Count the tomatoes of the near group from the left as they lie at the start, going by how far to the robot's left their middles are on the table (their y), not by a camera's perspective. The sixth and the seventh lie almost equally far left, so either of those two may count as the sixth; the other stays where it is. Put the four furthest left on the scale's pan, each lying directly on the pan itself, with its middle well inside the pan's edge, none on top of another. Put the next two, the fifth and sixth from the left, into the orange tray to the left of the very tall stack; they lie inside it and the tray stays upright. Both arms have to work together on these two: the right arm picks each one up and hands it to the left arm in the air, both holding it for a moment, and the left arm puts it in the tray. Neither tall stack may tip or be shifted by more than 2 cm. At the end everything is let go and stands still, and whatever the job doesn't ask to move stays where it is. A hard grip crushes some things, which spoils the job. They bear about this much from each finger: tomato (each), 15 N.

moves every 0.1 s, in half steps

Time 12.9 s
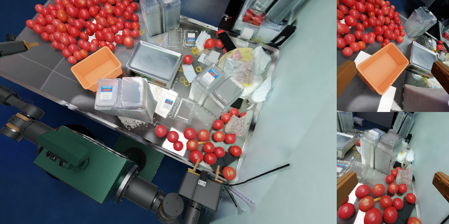C575 R539670243541536584591473468072e540671118 L338657373538561569591460486072e251659333

R486516512492498502500
R470528524484494504500 L497500504
R462542530476494505500 L497500504
R455548536472492507500
R454552538470492508500e457354548
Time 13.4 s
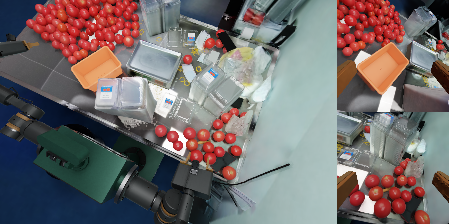C575 R530679251533552578594473478072e531647122 L338657373538561569591460486072e251659333

R454552538470492508500
R452554538468492507500
R451554540468492507500
R450556543468492507500
R449556541468492507500
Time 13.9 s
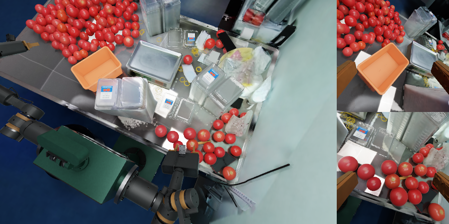C575 R516694262523575562597476493072e522612149 L338657373538561570591460486072e251659333

R447556542468490507500
R444558546468490507500
R444558546466490508500
R443560546464490509500
R442560549464490509500
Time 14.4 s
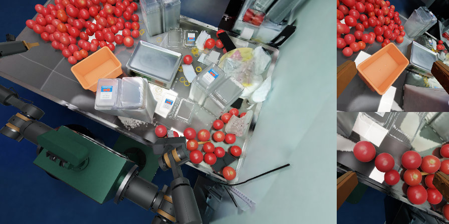C575 R502710274512592536598484509072e521597192 L338657373538561570591460486072e251659333

R439562548464488509500
R436564550464488509500
R435564553462488510500
R441576547467490510500
R445588543471492510500
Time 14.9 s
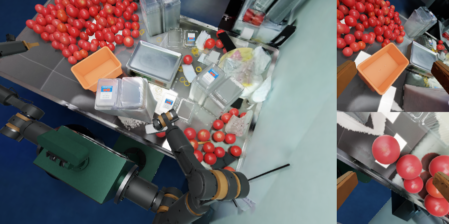C575 R486729287502600505598497522072e522605236 L338657373537561570591460486072e251659333

R465594524482494504500
R484598513492498502500
R496580502
R497560499
R498528501
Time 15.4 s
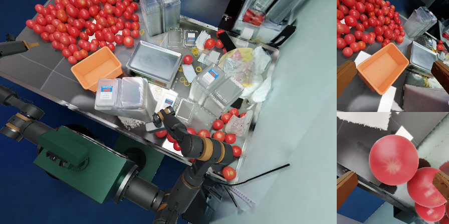C575 R483750289500600498597500524072e519617255 L338657373537561570591460486072e251659333

R498504501
R497496504
R499496503
R499496503
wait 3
R499524498
